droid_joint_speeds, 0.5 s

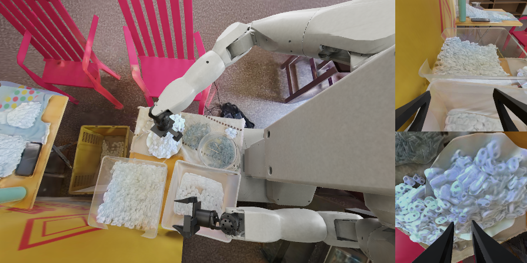R joints -39 -38 63 90 41 10 75, 551 -118 64, 7 9 -99, 55 83 11, 25. L joints -31 3 2 -126 4 26 0, 446 240 180, 93 -1 -36, -1 -100 1, 89. Camera 371 77 875, 1 -24 -97, -100 -5 0

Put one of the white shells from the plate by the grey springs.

[0.02, 0.02, 0.02, -0.03, 0.02, 0.00, -0.03, 0.72, 0.00, 0.00, 0.00, 0.00, 0.00, 0.00, 0.00, 0.01]
